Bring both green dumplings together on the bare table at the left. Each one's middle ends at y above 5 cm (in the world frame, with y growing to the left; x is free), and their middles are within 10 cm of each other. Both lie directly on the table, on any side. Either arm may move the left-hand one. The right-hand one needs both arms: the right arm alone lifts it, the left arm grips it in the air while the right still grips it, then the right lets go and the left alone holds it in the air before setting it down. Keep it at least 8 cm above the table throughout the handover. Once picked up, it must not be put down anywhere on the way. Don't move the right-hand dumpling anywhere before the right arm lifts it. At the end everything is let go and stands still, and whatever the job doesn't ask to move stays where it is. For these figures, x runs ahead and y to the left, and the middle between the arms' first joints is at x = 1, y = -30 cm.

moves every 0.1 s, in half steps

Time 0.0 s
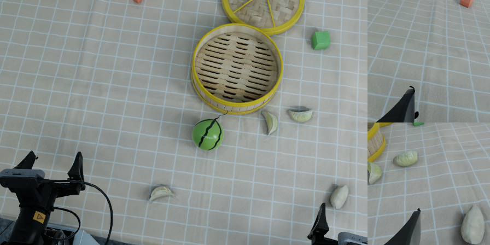C572 R585729274521540589597506475100 L433725310509538592599486497100

L511490502495504495500
L522482506490508490500
L546462517477514480460
L569448528470518472460
L603442544461522467475
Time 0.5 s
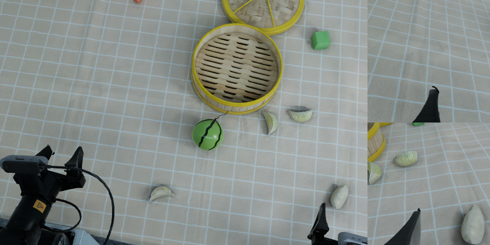C572 R585729274521540589597506475100 L441721313520550584597476491064

L626446555454522467494
L639450561453516471500
L642456564457512478500
L640458563460508486500
L639460559463506489500
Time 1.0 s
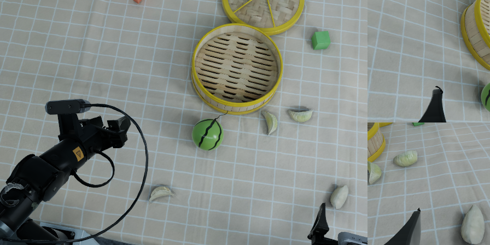C572 R585729274521540589597506475100 L469711325538568562590458491061

L642462552464502493500
L645466549464500495500
L647482541465500499500
L650490534467500501500
L654508521468500503500
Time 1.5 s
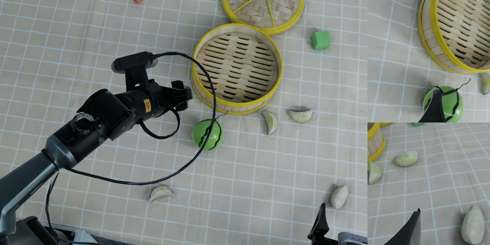C572 R585729274521540589597506475100 L500707335540581544589455501061

L653518511468498503500
L650534495468498505500
L648544485471496506500
L640560477473496508500
L631568473475496509500
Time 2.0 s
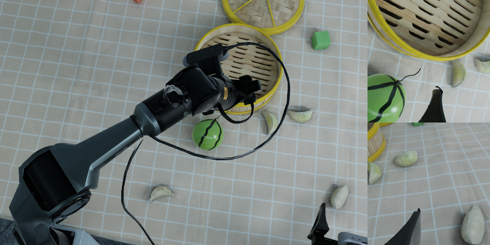C572 R585729274521540589597506475100 L531716335536589528591460511061

L616580476479498508500
L604588480483498508500
L583586487489498506500
L567580490491498504500
L545560493495498503500
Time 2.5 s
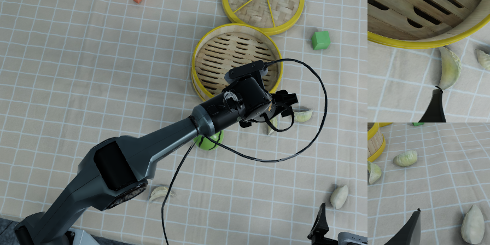C572 R585729274521540589597506475100 L549735333531593520593466516061

L534542495
L519520494
L511504494
L507498492
L507496492
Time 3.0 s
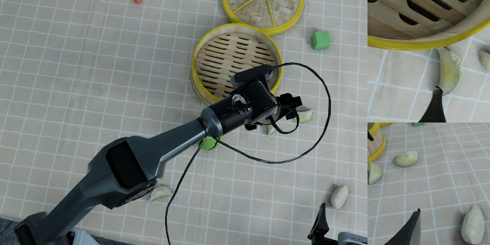C572 R585729274521540589597506475100 L552739333530593519593466517061

L505498493
L505500493
L505500493
L505500493
L505500493
L505500493
L505500493
L503500493
L501500496
hold
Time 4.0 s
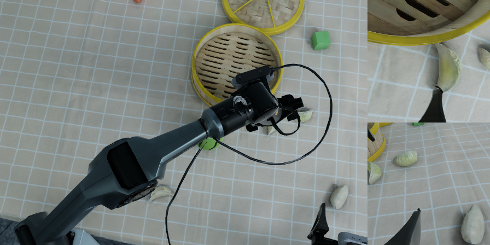C572 R585729274521540589597506475100 L553738332530593519593466517061

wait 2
L502508500496498503500
L502516502495498505500
L503536505493494508495
L502552510492492510495
L505564513492492510492
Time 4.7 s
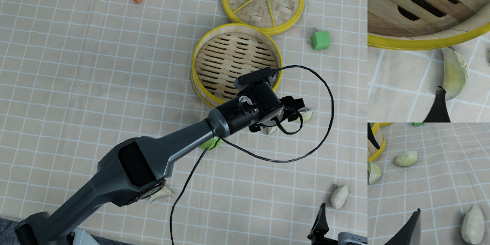C572 R585729274521540589597506475100 L554745333526595517593471520056

L505570515491492508492
L505558513495494505493
L503546514497496505500
L502528512
L500516510
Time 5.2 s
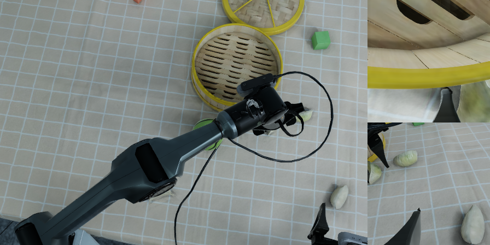C572 R585729274521540589597506475100 L556755334522596515594475523048

L496508509
L493508508
L493508508498498502495
L493508508498498502495
L493508508498498502492
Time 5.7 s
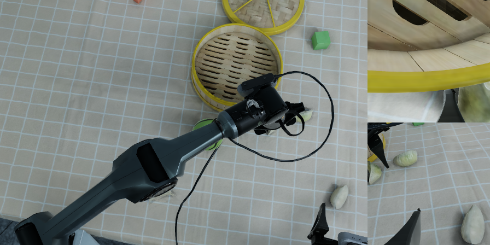C572 R585729274521540589597506475100 L556755334522596515594475523043

L493506508498498502492
L493506508498498502492
L493504508498498500492
L493504508498498500492
L493504508500498500492
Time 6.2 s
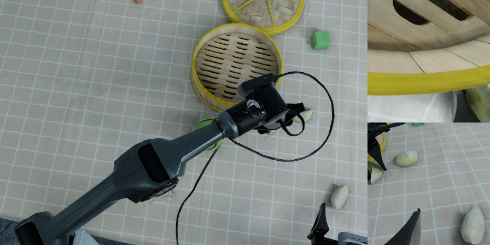C572 R585729274521540589597506475100 L556756334521597514594476523028

L495504505500498500492
L495502505500498500492
L495502507500498500492
L496502509500498500495
L496502509500498500495
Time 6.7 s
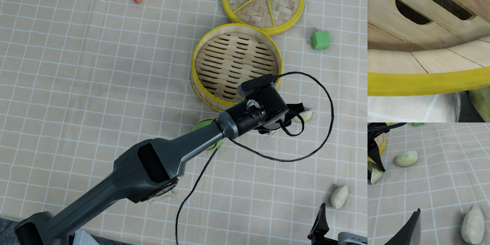C572 R585729274521540589597506475100 L556756334521597514594476523025

L496502509500498500506
L496502509
L494502509
L496502509
L495502507
L495502507
L494502509
L494502509
L494502509
L495502507
L495502507
L497502505
L497502505
L497502505
L497502505
L497502505
L497502505
L497502505
L495502505
L495502507
L497502505
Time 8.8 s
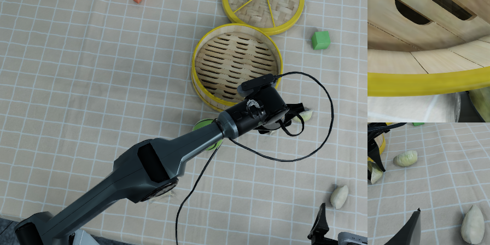C572 R585729274521540589597506475100 L556756334521597514594476523025

L496492501
L494480499
L488454492502498498500
L483426487503498495500
L472394485504498491500
L468374484506498489500
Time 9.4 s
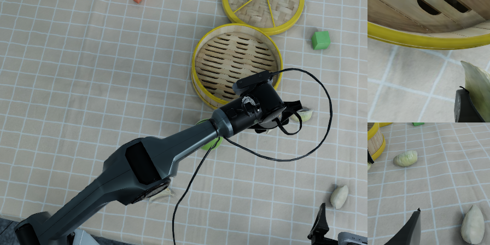C572 R585729274521540589597506475100 L551745332522597514594475524025

L450378496506496491500
L434388508505492493500
L409420533502484498500
L389444558500478502500
L372472580497470505500
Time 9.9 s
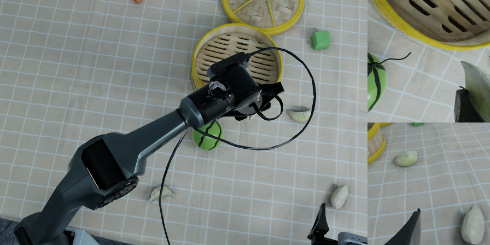C572 R585729274521540589597506475100 L539727334524596517591472530025

L361488588495468507500
R500490502495502507500 L352496586493464508500
R498478502490504512500 L349498578493464508500
R499454513481510526460 L344498567493464508500
R497434523473512536460 L342500557493464508500
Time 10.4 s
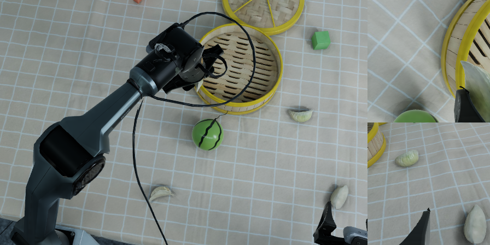C572 R584726274520545587596510473085 L508727352513598517582480553025

R497424554463520547475 L342506553493464506500
R499422576454528554494 L342510553493462506500
R499440602450534553500 L344516555493462504500
R500458618447538550500 L349520558493462504500
R498492629446540544500 L348524554493462504500
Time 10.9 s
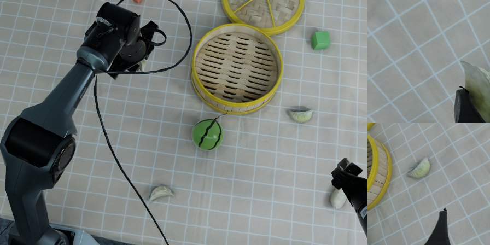C572 R582710290512575565580532449060 L474730364504599514564487576025

R495514634447540540500 L345528549492460502500
R490544631448540533500 L340536535488460502500
R487562625449540529500 L338540528488460502500
R483582614452540524500 L340540515488460500500
R481594606453538520500 L340540507488460500500
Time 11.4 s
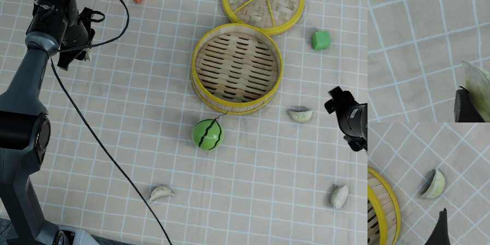C572 R579719321505596527552521417060 L437736373499600509535493593025

R481598584458534515500 L354548498485466499500
R481596567462530512500 L371554490485470499500
R484574542471524508500 L410564488485480499500
R487554525478516504500 L438572488485486499500
R491528508488510502500 L468570492487494499500
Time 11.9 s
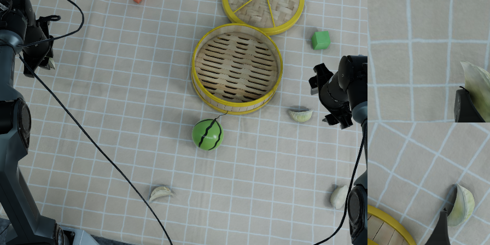C572 R576735334501600506536506407060 L414748371498600498516502599025

R494512501494504501500 L487564497491498498500
R497504496 L495546497
L500530498
R497502496 L498516498
R498502498 L498510500
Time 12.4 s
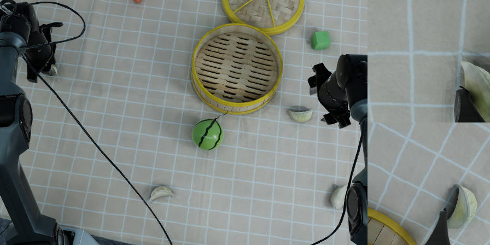C572 R576735334501600506535505406060 L414755370498600495516505599025

R497502496 L498508498500502498530
R497502496 L500506498498502498530
R500504498 L498506498498500498518
R499504496 L498506498
R499502496 L498504500
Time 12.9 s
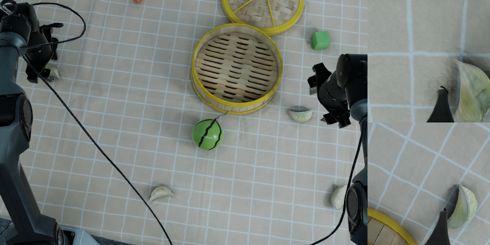C572 R576735334501600505535505406060 L414756370499600495516505599054

R499502496
R500502498
R500502498
R499502496
R499504496
R499504496
R499504496
R499504496
R499504496
R500504498
R500502498
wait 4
R496508501498498500500 L500494502502500502500
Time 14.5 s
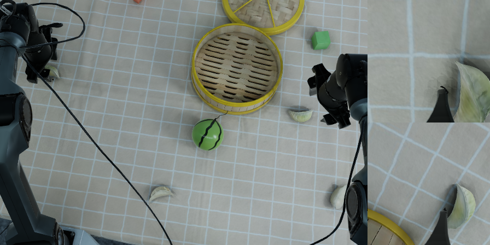C572 R576736334501600504535504406060 L414756370499600495516505599054

R494516501496494501500 L500490502
R493536504494490499500 L500476500504500501500
R489552504492486500500 L500464500
R489564506492484500500 L500448502508500500500
R489570506494484501500 L500440500509500502500
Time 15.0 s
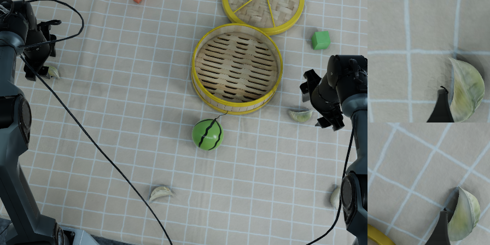C572 R574744333501600497540497408060 L414752371499600498516503599054

R493560508498488500500 L499440496509500502500
R497552505500492500500 L499444496506500501500
R497536505 L501456496
R499524504 L499466494502500502500
R499512504 L501476494
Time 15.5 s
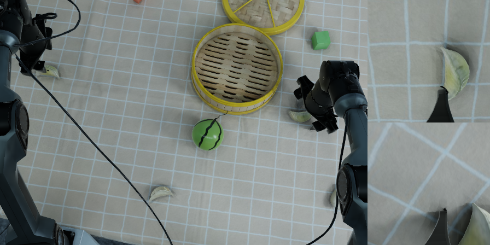C572 R573752334501600495543496410060 L414744372498600501516499599054

R498506502 L501482494
R500506502502498500460 L499486494
R500506502502498500460 L499488494
R500506502502498500460 L501488494
R498506502502498500474 L499488494
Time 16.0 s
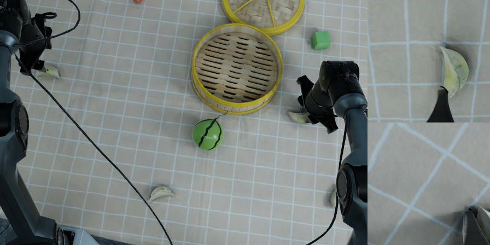C572 R573752334501600496543496410022 L414744372498600502516498599054

R500506502502498500478 L499488494
R500504502502498500478 L499488494
R498504502502498500478 L501488494
R498506502 L501488494
R500504502 L499492496
R500504502 L501494496
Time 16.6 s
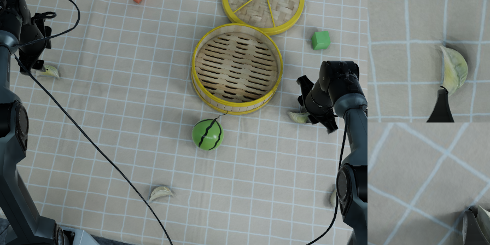C572 R573752334501600496543496410022 L414743372498600502516498599054

R500506502 L501494496
R498506502 L501494496
R498504502 L501494496
R500504500 L501494496
R500506502 L500496498
R498506502
R500504500
R500504500
R498506502
R500506502
R500494502
R498484502504498501490
R498458502508498500490 L509492496502508500500
R499432504510498500490 L519486494504516501500
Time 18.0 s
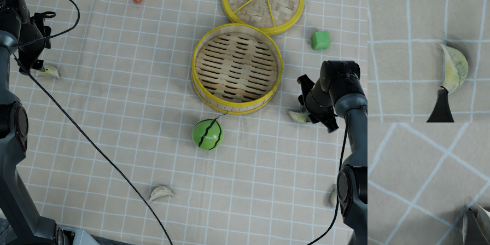C572 R573750334501600498543498410022 L414741371498600503517498599054

R484410503513494501490 L540474486509534502500
R469402498513490503490 L561468479511548504500
R439412492514482507490 L582460471515566505500
R414424489513478512490 L591454467520576506500
R390442482512472516490 L593454458522582508500
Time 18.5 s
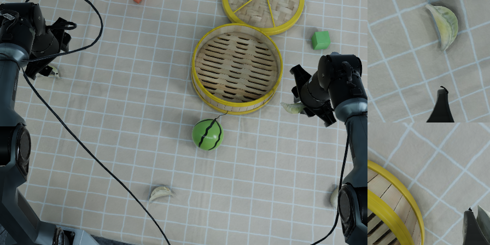C572 R564735334496600506551508414022 L428732365498599512553491584054

R376454473510468518490 L592456452522584510500
R372460463508466519490 L587462447522584510500
R371460461510466520490 L584464444525584511500
R373462467511466522490 L577468439525582511500
R373464477513464522490 L574472434527582511500
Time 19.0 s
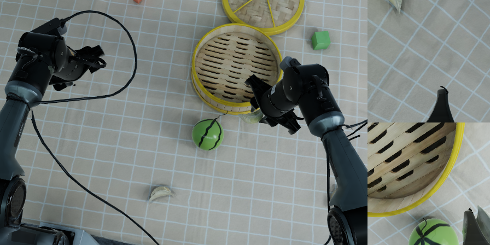C572 R538728326481598507568518429022 L446723352503596527591486539054

R370470492513464524490 L570476432527582513500
R366472503513464524490 L568480433527582513500
R361476511514464526490 L569482441529582512500
R359482511514464526490 L571484446529580512500
R373486506511466522490 L578484455531580512500
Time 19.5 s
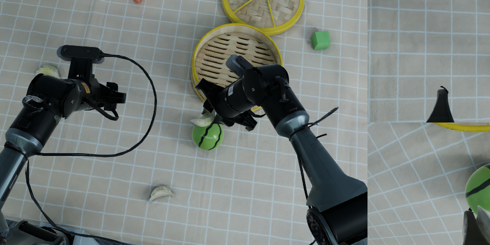C572 R511725325464593505579534450022 L460717337514591539598493480054

R384486504510470520490 L584484460531580512500
R415486501510478516490 L586484462533580512500
R439488500507484513490 L586482462533580512500
R468490503506492509490 L585482458535578511500
R485492507505496505490 L584480454535578511500
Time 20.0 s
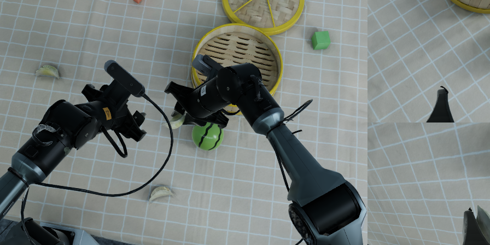C572 R498725325455589502582542461022 L477713328531584545572511431054

R493492508505498503490 L576482454535570509500
R493492508505500503490 L566484456532562508500
R495492507505500503490 L548488467526546505500
R495492507 L536492476519534502500
R495492507505500503490 L522496489510518500500
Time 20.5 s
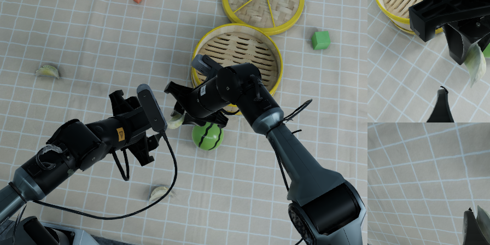C572 R498725325455589502582542461022 L487710319544578545542527413054

R495492507505500503490 L513500495506510499500
R495492507505500503490 L508502498
R495492507 L508502500
R497494505 L508502500
R498494502 L508500500
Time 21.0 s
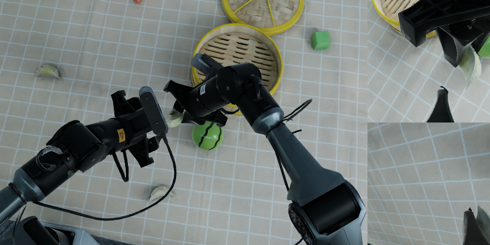C572 R497724326454589504582544462022 L487710319544577545539528413054

R498496502 L508502498
R498496502 L508502498
R498496502 L508502500
L508502500
L508502498
L508502500
L508502500
L508502500
L508502500
L508502500
L506502499
L506502499
